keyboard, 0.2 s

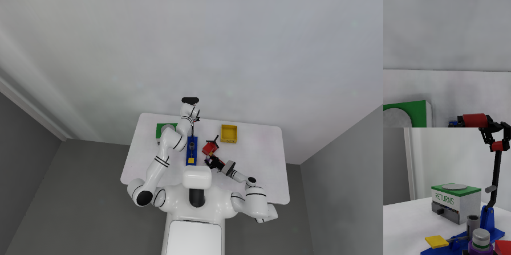R 111 1289 505, -73 31 61, 64 0 76, 31. L 8 1120 715, 3 91 41, 100 0 -6, 32. Camera 1379, 0 86 51, 100 0 0

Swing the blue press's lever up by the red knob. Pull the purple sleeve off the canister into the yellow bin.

R> x12 L> f1 w1 x3
